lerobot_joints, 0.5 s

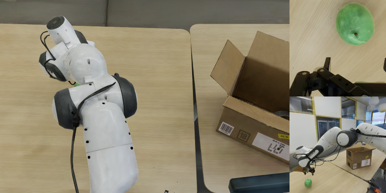R joints 18 64 8 -63 -25 127 88, 729 265 114, 13 -19 -97, 79 62 -2, 89. Camera -196 -58 1300, 57 5 -82, 9 -100 0
{"j1.pos": 18.2, "j2.pos": 64.1, "j3.pos": 8.2, "j4.pos": -62.9, "j5.pos": -25.3, "j6.pos": 127.2, "j7.pos": 88.5, "grip.pos": 100}

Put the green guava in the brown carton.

{"j1.pos": 19.0, "j2.pos": 63.4, "j3.pos": 9.0, "j4.pos": -65.2, "j5.pos": -25.5, "j6.pos": 129.5, "j7.pos": 88.4, "grip.pos": 100}
